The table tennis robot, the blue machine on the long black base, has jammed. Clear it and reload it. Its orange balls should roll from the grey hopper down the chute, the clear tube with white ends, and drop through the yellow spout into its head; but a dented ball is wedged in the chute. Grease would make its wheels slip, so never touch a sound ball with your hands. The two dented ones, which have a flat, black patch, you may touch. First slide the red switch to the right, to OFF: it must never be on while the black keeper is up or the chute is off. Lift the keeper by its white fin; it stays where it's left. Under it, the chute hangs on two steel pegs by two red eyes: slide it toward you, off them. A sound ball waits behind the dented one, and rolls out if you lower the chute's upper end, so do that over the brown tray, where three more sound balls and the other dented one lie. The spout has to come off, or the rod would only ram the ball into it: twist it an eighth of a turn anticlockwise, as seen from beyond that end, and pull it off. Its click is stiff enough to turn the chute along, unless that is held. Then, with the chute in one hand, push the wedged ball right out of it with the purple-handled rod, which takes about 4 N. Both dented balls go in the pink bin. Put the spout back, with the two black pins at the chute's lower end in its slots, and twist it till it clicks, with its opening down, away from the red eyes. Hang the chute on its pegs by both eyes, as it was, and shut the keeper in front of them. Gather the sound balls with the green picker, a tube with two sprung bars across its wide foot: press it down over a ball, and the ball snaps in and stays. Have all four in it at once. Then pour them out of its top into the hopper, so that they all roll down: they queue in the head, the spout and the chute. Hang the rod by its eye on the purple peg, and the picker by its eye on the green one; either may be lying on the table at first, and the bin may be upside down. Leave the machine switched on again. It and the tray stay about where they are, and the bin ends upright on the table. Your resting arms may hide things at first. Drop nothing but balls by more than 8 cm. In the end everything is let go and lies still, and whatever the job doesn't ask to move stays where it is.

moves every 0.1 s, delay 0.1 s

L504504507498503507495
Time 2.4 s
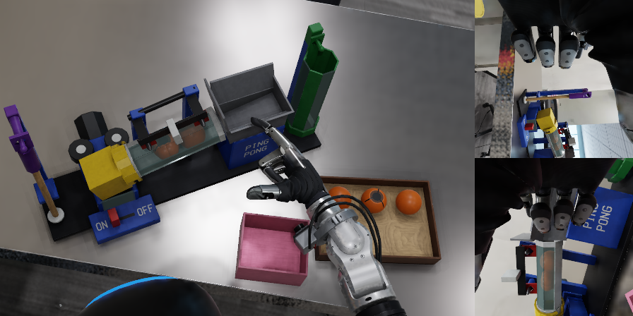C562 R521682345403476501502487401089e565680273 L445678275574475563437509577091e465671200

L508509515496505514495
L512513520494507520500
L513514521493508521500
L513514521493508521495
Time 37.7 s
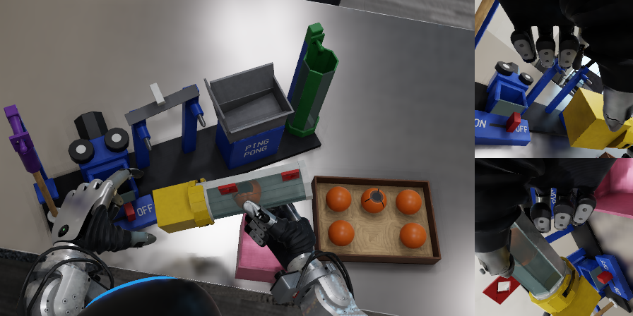C562 R519683331429443541502440420046e561682255 L485680326582552525480485597069e455693257

L502499500
L502499500
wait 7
L506506502500500497500
L511511504501501495500
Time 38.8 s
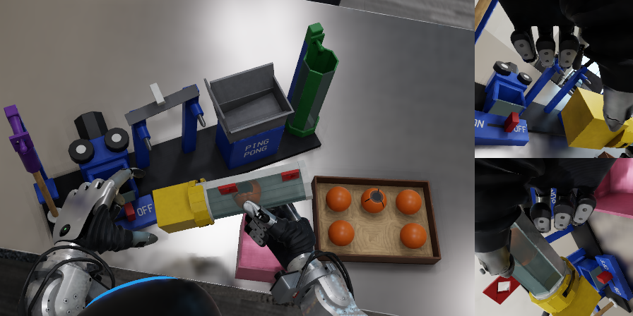C562 R519683331429443541502440420046e561682255 L486680326583551525480485597069e456693257

L512513504501502495500
L511512503
L510509502
L510508501
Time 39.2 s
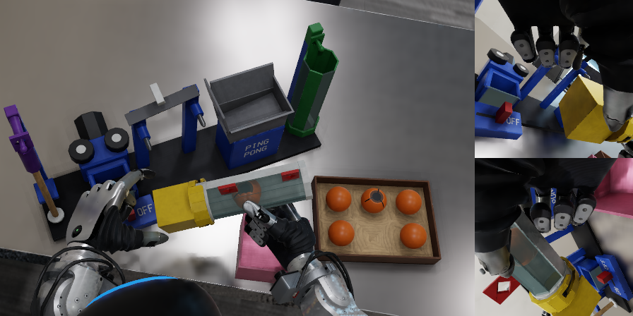C562 R519683331429443541502440420046e561682255 L490684328585546525480485597069e458694256

L506506501
L505506501
L505506501
L506506501
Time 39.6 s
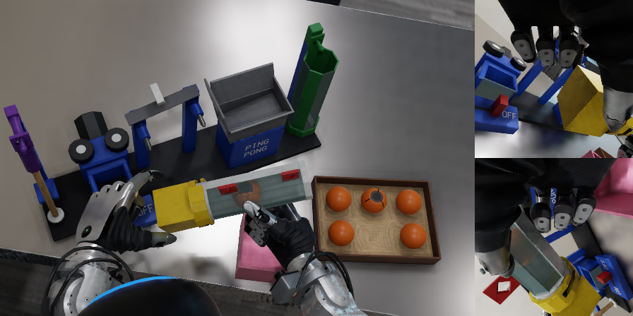C562 R519683331429443541502440420046e561682255 L492685328586546524481485597069e459694255

L506507501
L504506501
L502504500
hold
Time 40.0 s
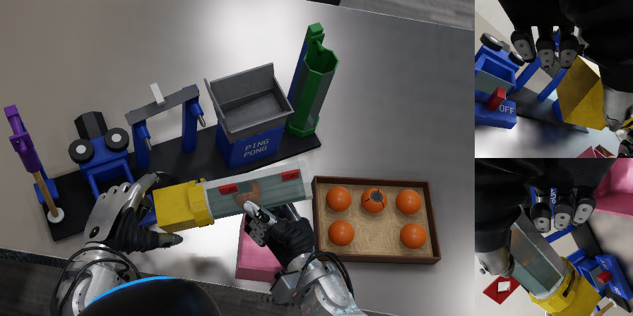C562 R519683331429443541502440420046e561682255 L494687329586546524481486597069e460694255

hold
hold
L500501500500499501460
L500500500500500500460
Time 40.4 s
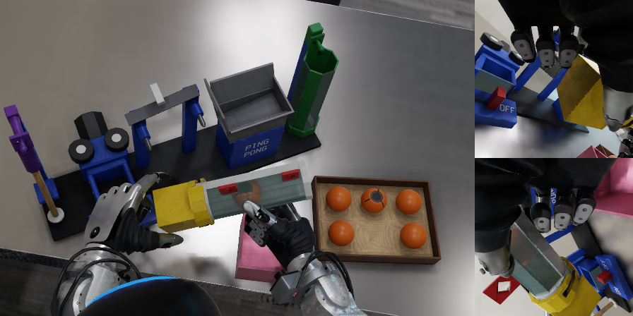C562 R519683331429443541502440420046e561682255 L494687328585546524481485597047e460694255

L500500500500500500460
L500500500500500500460
L500500500500500500460
hold
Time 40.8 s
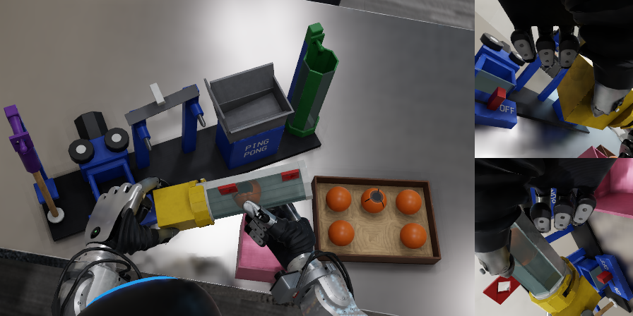C562 R519683331429443541502440420046e561682255 L494687329585546524481485597048e460694256

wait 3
L500500500492502499490
L500500500485504498490
L500500499479505496490
L499501498478504495490
L500501498477505495490
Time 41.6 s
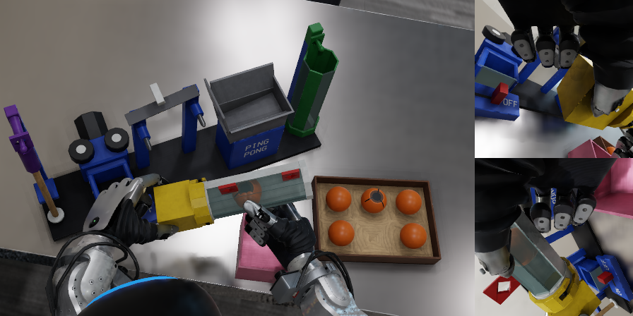C562 R520683331429442541502440420046e561682255 L494687329587548511485504599048e459692262

L499501499477504495490
L499502499477505495490
L499502499477504495490
L499501499477505495490
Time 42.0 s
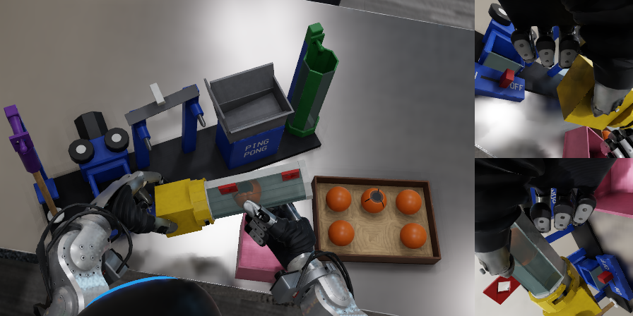C562 R519683331429443541502440420046e561682255 L494686328589545494492530595048e458686271

L499501499477505495490
L499500499477505495490
L500501499476505494490
L500500499484503496490
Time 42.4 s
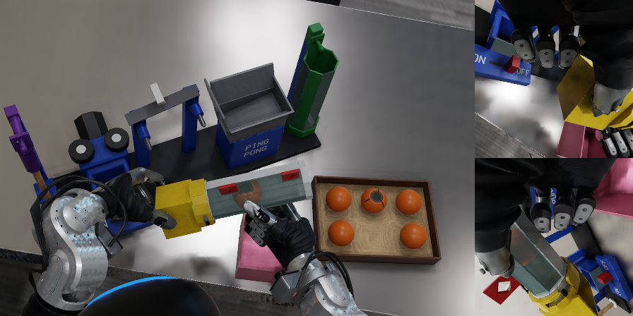C562 R520683331429443542502440420046e561682255 L494686328590538477499554584048e457681277

L500500499492501497490
L500499499497500498490
R500498500
R500498500
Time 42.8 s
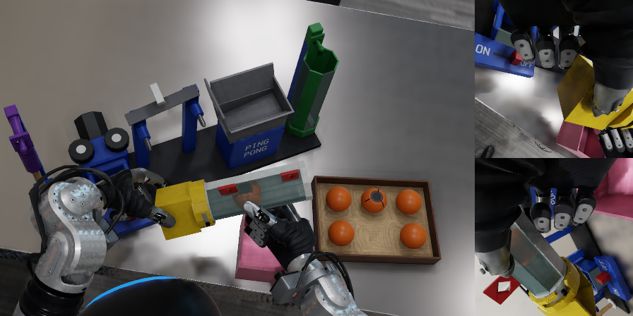C562 R520683331429443542501439420046e561682255 L494687328590535474500559581048e457679279

R500498500 L500498500
R500498500 L500498500
hold
hold
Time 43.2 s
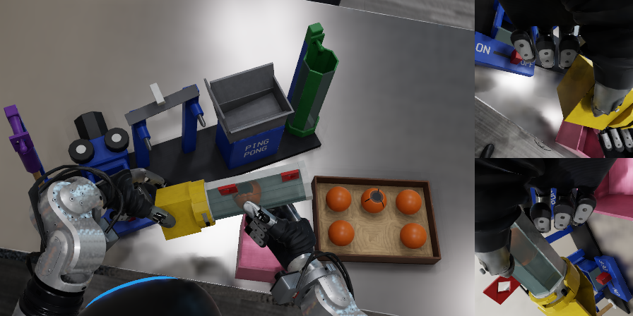C562 R520683331429443542501440420046e561682255 L494687328591534474501560580048e457678279

L497499499
L494500499
L492501499
L491503499
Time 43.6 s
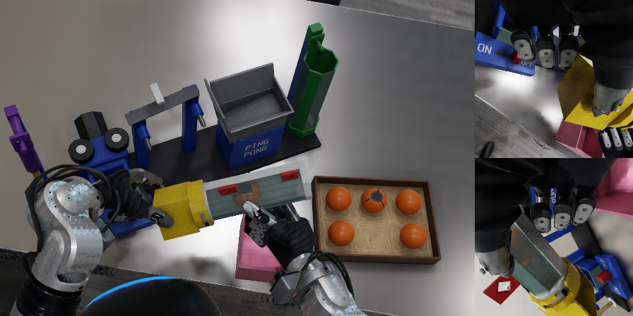C562 R519683331429443541502440420046e561682255 L493686328591533474501560580048e456678279

L491503499
L493502499
L493502499
L492502499
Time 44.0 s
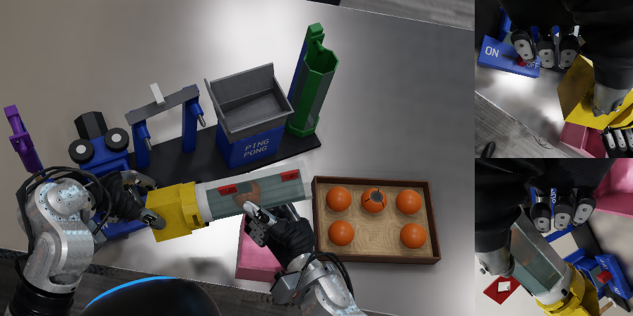C562 R519683331429443541502440420046e561682255 L491687327591533474502560580048e454679278

L490502499
L491501499
R500502500 L491501499
R500502500 L494500500
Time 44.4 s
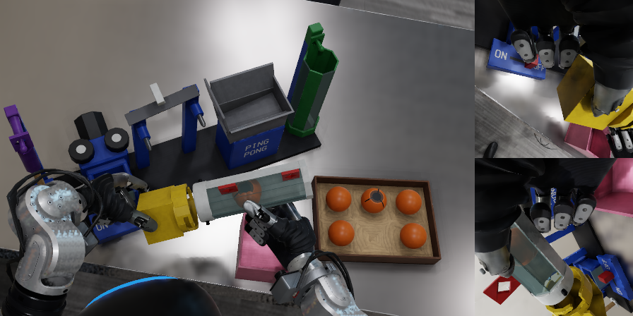C562 R519682331429442541502441419046e561682255 L488688327591533474501561579048e453679277

L497499500
L498499501
L498499501
hold
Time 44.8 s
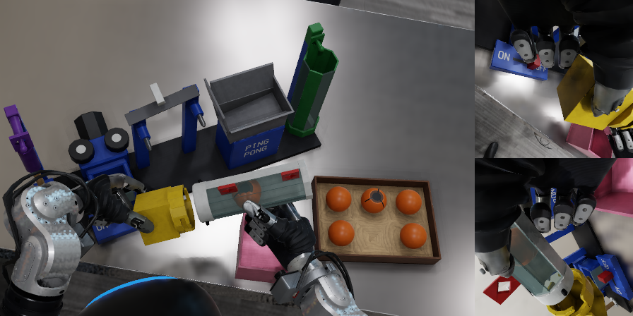C562 R519682331429442541502441420046e561682255 L487688327591533473502560580048e453679277

hold
hold
hold
hold
hold
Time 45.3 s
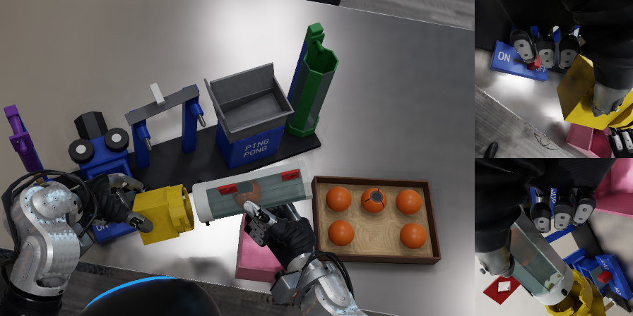C562 R519683331429443541502440420046e562682256 L487688327591533474501560580048e453681276

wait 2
R501498499504496494490 L505505500508499504490
R502497498508491488490 L510511500516498507490
R503496496511488483490 L514513500521497510490
R505496497511488482490 L515512501523497511490
R506495497512488483490 L515512502524497512490
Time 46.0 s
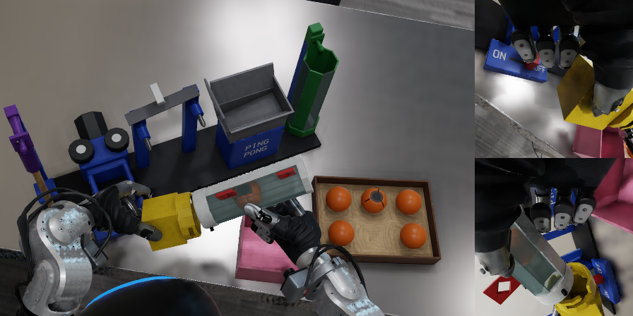C562 R520681331416452526504448415046e566679258 L490693326588544484494544590048e455686270

R506496497512488483490 L515513502524497512490
R507496498512488483490 L516514502524498512490
R507496498512488482490 L516516502524498512490
R507495498512488482490 L516521501523498511490
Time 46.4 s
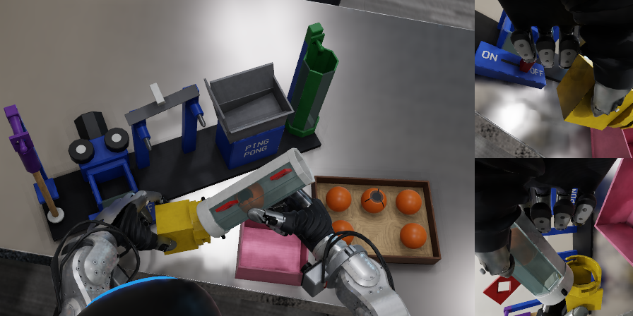C562 R522680330406467506509458410046e571674262 L494700326582557501486518597048e459692262

R507495498512488483490 L517524501522498510490
R508495499512488483490 L513522500515500507490
R508495499512489483490 L509518500508501504490
R508495499513489482490 L506509500504501502490
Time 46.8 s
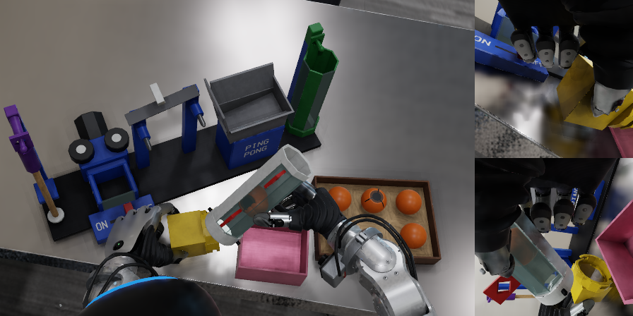C562 R524678329402486487517467407046e575669265 L497708327577563514483499599048e461695255

R507495499513488482490 L505504499
R508498500513488482490 L505500498
R508499501513489483490 L505500498
R508502501513489483490 L505500498
